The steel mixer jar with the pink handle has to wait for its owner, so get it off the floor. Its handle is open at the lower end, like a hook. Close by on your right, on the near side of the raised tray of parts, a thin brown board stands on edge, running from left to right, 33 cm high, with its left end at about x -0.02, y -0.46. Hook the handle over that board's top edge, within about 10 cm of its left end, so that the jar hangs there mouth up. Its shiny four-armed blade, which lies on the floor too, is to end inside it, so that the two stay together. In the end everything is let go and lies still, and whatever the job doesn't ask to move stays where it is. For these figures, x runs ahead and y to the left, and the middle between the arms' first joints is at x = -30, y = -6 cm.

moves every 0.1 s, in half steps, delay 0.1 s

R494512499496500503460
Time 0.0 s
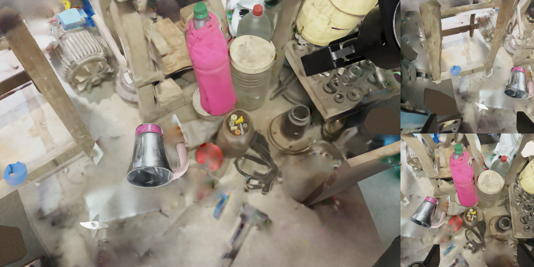C565 R546607335480588544591500541087 L414604278479586546592502539087

R485524499495502504460
R465558498488504510460
R448586496481506515490
R424626495476510521474
R406654494471514526490
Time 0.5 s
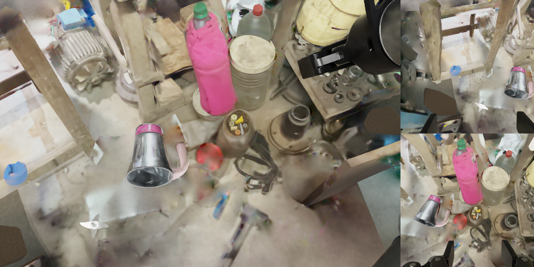C565 R543613335478589540592505539052 L414604278479586546592502539087

R395676495470520527500
R386688495469524529500
R381694495469528529500
R378698496470530532500
R378698496472532533500
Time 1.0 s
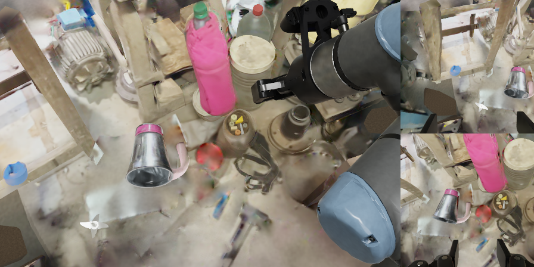C565 R527639335468590530593524527047 L414604278479586546592502539087

R378698496474536534500
R378698496475538535500
R379698494477542535500
R379698494479544536500
R380698492480546539500
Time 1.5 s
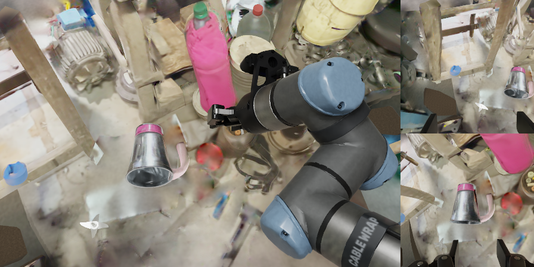C565 R508669335458587525590542505047 L414604278479586546592502539087

R381698490483550541500
R381696490484552544500
R382696489488556545500
R384696485490558549500
R388696482494562555500
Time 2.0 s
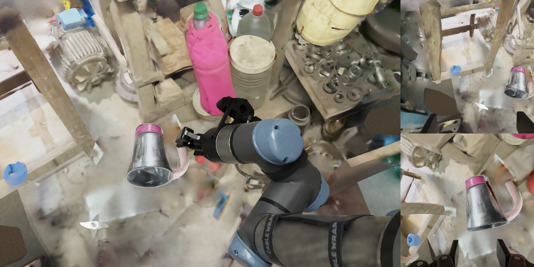C565 R489699335447579530577560479047 L414604278479586546592502539087

R388698478498564560500
R399688477501562564500
R410676474505560568500
R435644478505548559500
R458612481507534548500
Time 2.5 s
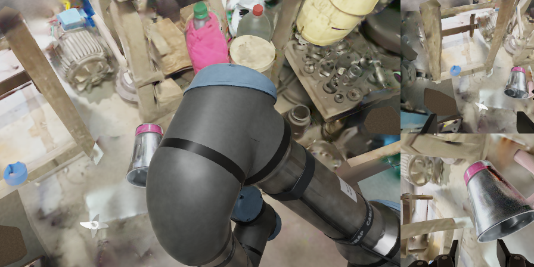C565 R472726333438562548547578459047 L414604278479586546592502539087

R480574487505522534500
R490544493503512520500
R496524495501506512500
R498512499502502505500
R498506499
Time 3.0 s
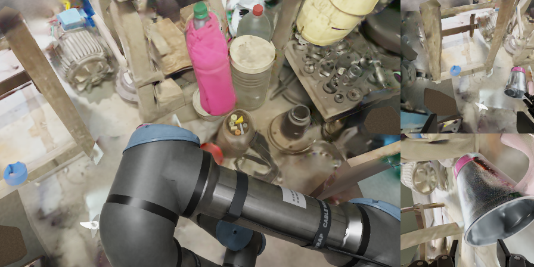C565 R468738331435550557528586456047 L414604278479586546592502539087

hold
hold
hold
hold
hold
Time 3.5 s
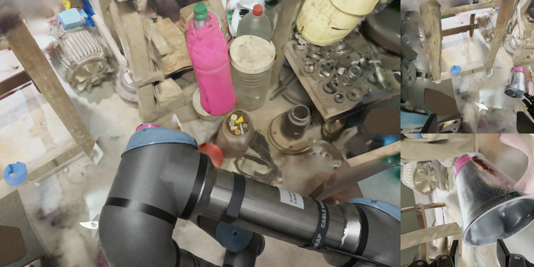C565 R468738331434549557527586457047 L414604278479586546592502539087

hold
R495502509501504503500
R492504516504508505500
R479510536511516513500
R471518552518524518500
R462522566524530524500
R458524573526534527500
R462522566524530524500
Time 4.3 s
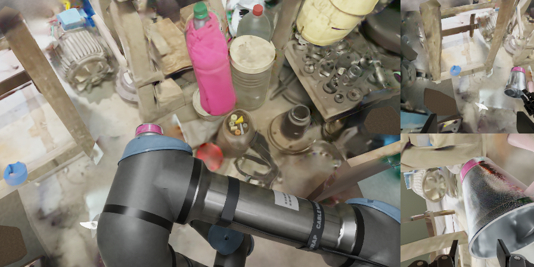C565 R464740337437540566517590461047 L414604278479586546592502539087

R470518554521526520500
R479514536513518514500
R488508523509510509500
R494506512504506505500
R497502505
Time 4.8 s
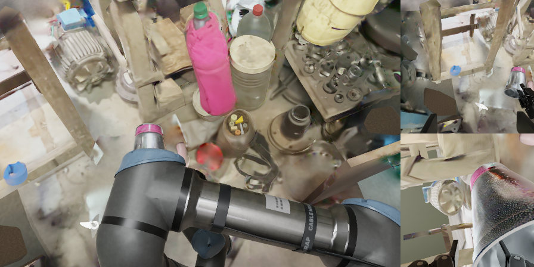C565 R460742344442528577504595469047 L414604278479586546592502539087

hold
hold
hold
hold
hold
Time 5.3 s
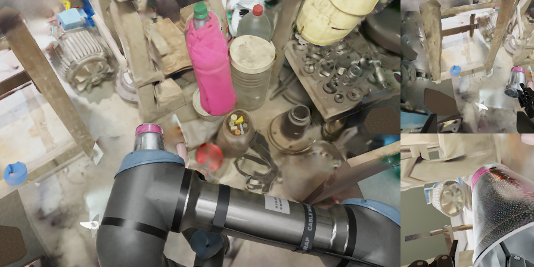C565 R459743345443527578503595469047 L414604278479586546592502539087

R500500500500500500460
R500500500500500500460
R500500500500500500460
hold
R500500500500500500465
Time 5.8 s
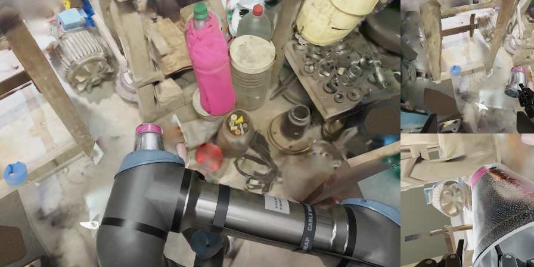C565 R459743345443527578503595469026 L414604278479586546592502539087

R500500500500500500481
R500500500500500500492
R500500500500500500492
R500500500500500500495
R500500500500500500495
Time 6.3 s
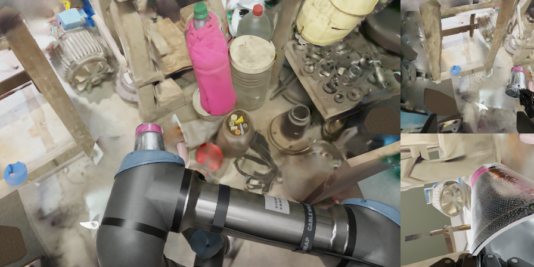C565 R459743345443527578503595469004 L414604278479586546592502539087

R504488500495498497495
R509476500488498494495
R523446503473496486495
R536418505458494481495
R568388508443496475495
R596366511432500471495
R626354513425506470495
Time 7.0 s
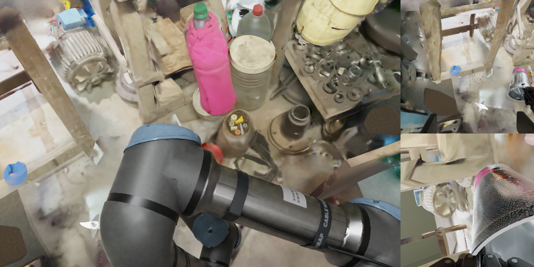C565 R463734346444543571512589455004 L414604278479586546592502539087

R648350514424512472495
R663350515424520477495
R672350515427526480495
R674350516430532487495
R675350518433538490495
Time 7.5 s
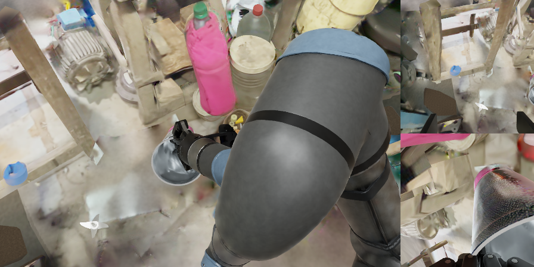C565 R483712349457574551518563424004 L414604278479586546592502539087

R675350518437544495495
R673348522440548498495
R672348524442554504495
R671348526445560506495
R673350526449566512495
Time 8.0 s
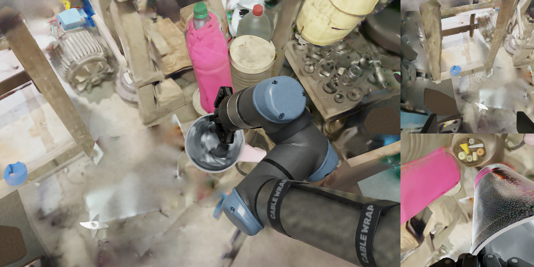C565 R509691353469590532500533406004 L414604278479586546592502539087

R673352526452570514495
R677358528457574518495
R681364528460576520495
R687378529463578524495
R695388529467578525495
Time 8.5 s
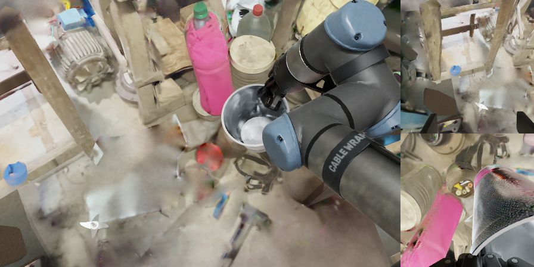C565 R535670357472594519464508407004 L414604278479586546592502539087

R702416528471576526495
R708438524476572526495
R710472521482562522495
R712502517485552519495
R694522512490538515495
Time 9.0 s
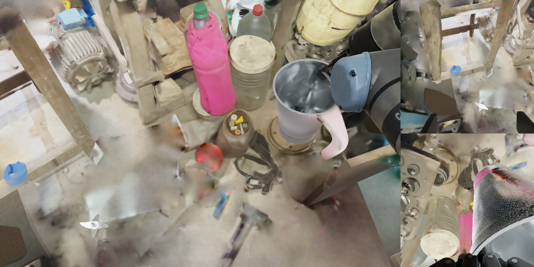C565 R566658362467593517432489428004 L414604278479586546592502539087

R677534510494526512495
R639532509495516509495
R607528506499510506495
R570518505500506504495
R541510503
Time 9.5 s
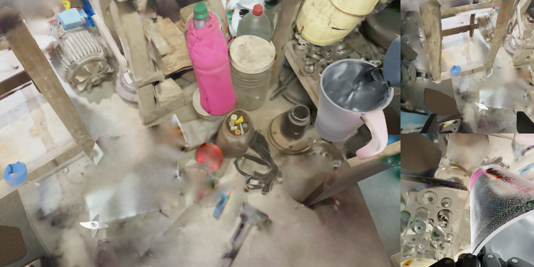C565 R590663363464592518423482439004 L414604278479586546592502539087

R521504502
R510500503
R505498503
R501496503
hold
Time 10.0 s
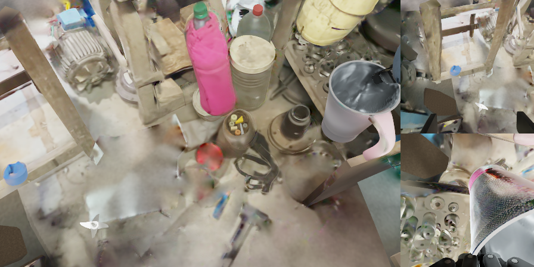C565 R594664363464591518423481440004 L414604278479586546592502539087

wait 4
R503506490496500498495
R508512480492502498495
R516530465487502495495
R521548455480504494495
R519574458482504495495
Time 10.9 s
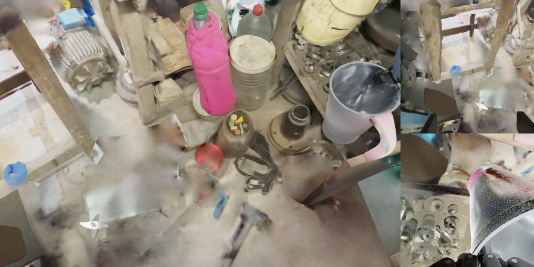C565 R595665362464592517422481440004 L414604278479586546592502539087

R516594465484504496495
R510612476488502496495
R507620486490502497495
R505620491492500498495
R503614495492500498495
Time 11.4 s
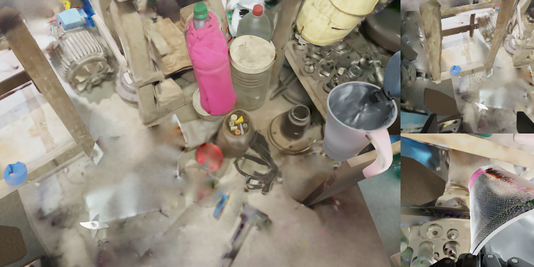C565 R597678358466594510421478443004 L414604278479586546592502539087

R501602498490500497495
R500592500491500495495
R499576502491500495495
R499564502491500495495
R500546500495500497495
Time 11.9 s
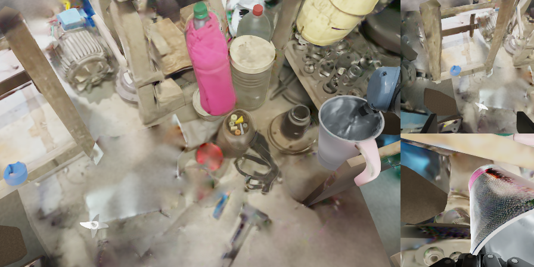C565 R597693358468594507421477444004 L414604278479586546592502539087

R501530498
R501518498
R501512498
R502508496
R502506496
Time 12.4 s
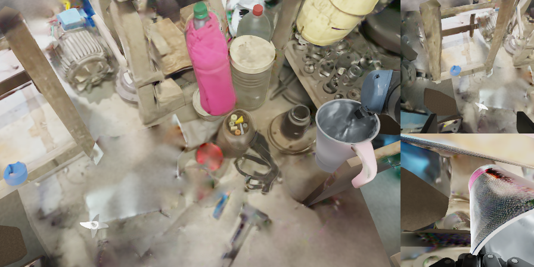C565 R597697358469595505420477444004 L414604278479586546592502539087

R502504496
hold
hold
hold
R501500498498500499535
R500500500498500499535
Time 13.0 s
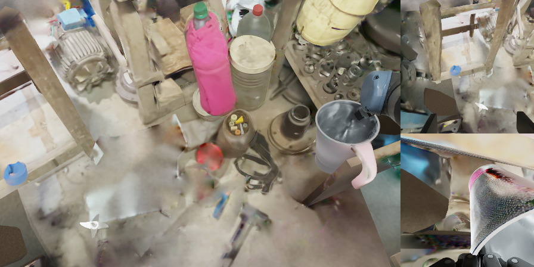C565 R597697358469595505420477444004 L414604278479586546592502539087

R500500500500500500535
R499500502500500500535
R500486504500500500524
R502472505500500500508
R504440509
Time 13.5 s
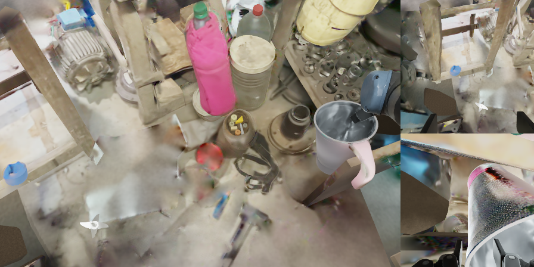C565 R597697358469595504420476444039 L414604278479586546592502539087

R510408512
R478392507500500496500
R446384499499502488500
R392410491498502486500
R346438484498502481500
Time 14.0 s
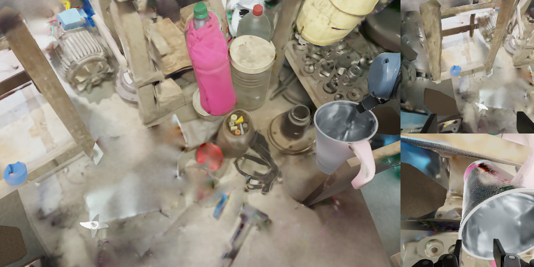C565 R595685359471596504420477445039 L414604278479586546592502539087

R314472480498502481500
R295502478498502483500
R289526481499502484500
R286542482498500486500
R287558485499500488500
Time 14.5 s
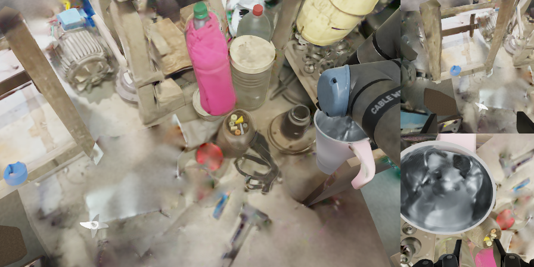C565 R568681357480598502417484446039 L414604278479586546592502539087

R289570486499500488500
R291582486499500488500
R294590486498502490500
R296598485498502490500
R301604485498502490500
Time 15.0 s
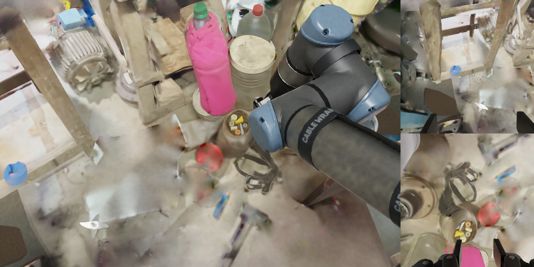C565 R536691355486599502416489446040 L414604278479586546592502539087

R303610481498500490500
R305612480499500493500
R308616475499500493500
R308618471499500493500
R309620464499500493500
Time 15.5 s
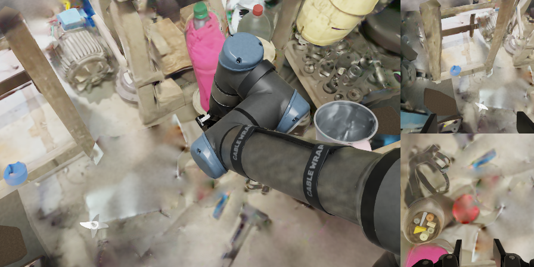C565 R507708352491600501416493447040 L414604278479586546592502539087

R310620458499500493500
R314616446499500493500
R314614438499500493500
R317608423
R318602413500502496500
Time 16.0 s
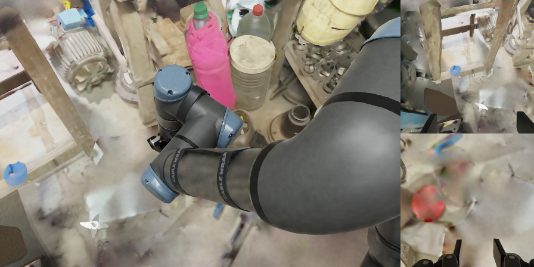C565 R478726346495600500416496447040 L414604278479586546592502539087

R321590398500502496500
R323580386
R328566371500500496500
R332556359
R339544349498500495500
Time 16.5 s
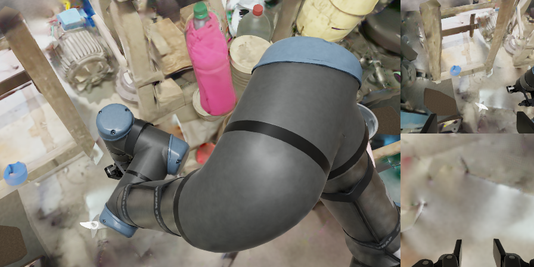C565 R451739331497600500415498447040 L414604278479586546592502539087

R345536343
R360534353
R376536366
R404536394
R426536421
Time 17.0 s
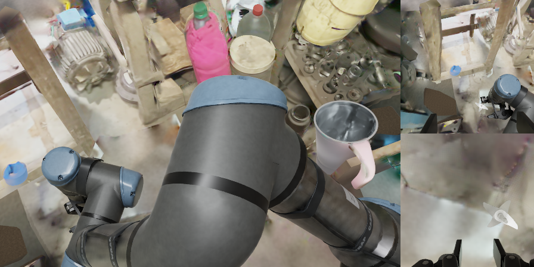C565 R429745309499600500415499447040 L414604278479586546592502539087

R454526449
R473518470
R486510484
R493506492
R497504496
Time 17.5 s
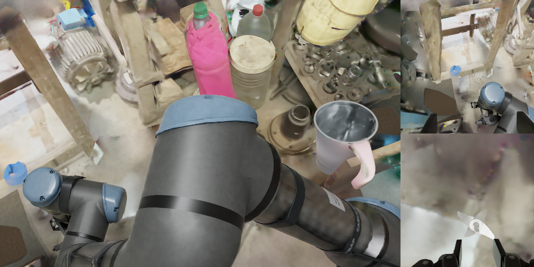C565 R422748301500600500415499447040 L414604278479586546592502539087

hold
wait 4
R499514502501500498500
R498528504
R497558505
R495582506
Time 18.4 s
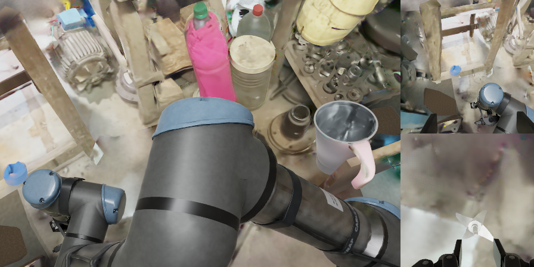C565 R421750301500600500415500447040 L414604278479586546592502539087

R495584506
R497580505
R498558504
R499538502
R499520502
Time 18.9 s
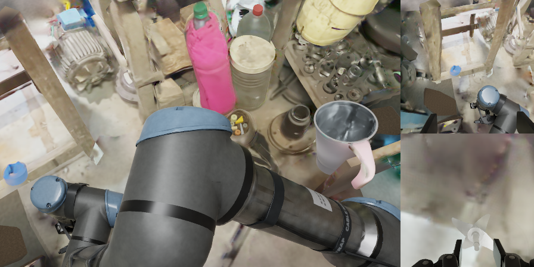C565 R421761301500600500415500447040 L414604278479586546592502539087

R499510502
R499504502
hold
hold
R500496500
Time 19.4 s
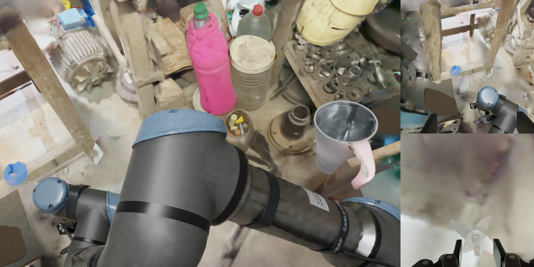C565 R421764302500600500415500447040 L414604278479586546592502539087

R500496500
R500496500
R500496500
R500496500
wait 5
R500500500500500500460
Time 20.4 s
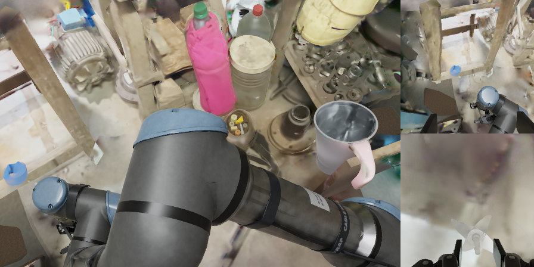C565 R421763302500600500415500447040 L414604278479586546592502539087

R500500500500500500460
R500500500500500500460
hold
R500500500500500500474
R500500500500500500489
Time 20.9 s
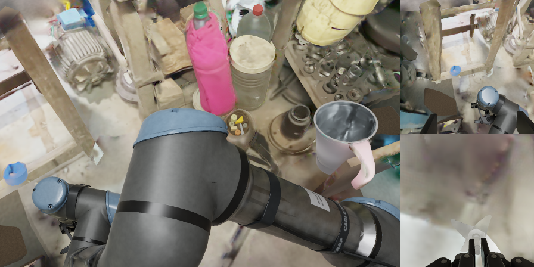C565 R421763302500600500415500447009 L414604278479586546592502539087

R500500500500500500492
R500500500500500500492
R503488504496500498492
R508476506493500496492
R526448520487500495492
R539422534481500493492
R571404559479500493492
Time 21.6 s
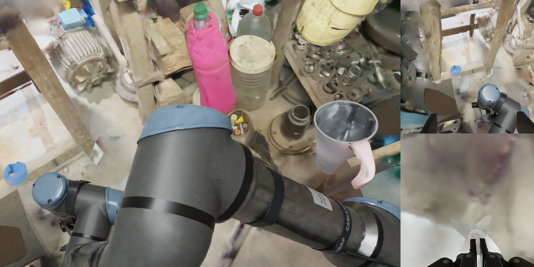C565 R422760303502600497415500447007 L414604278479586546592502539087

R601392579477502493492
R627390595479502493492
R645390607481500493492
R658392609485500494492
R665394608487500495492
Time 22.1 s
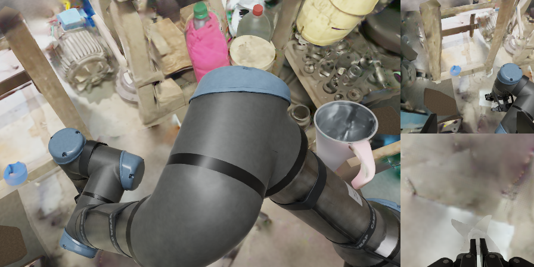C565 R437745315505599487415497448007 L414604278479586546592502539087

R670394602488500496492
R673392596488500496492
R676390591490500497492
R677386585490500497492
R679384577492500498492
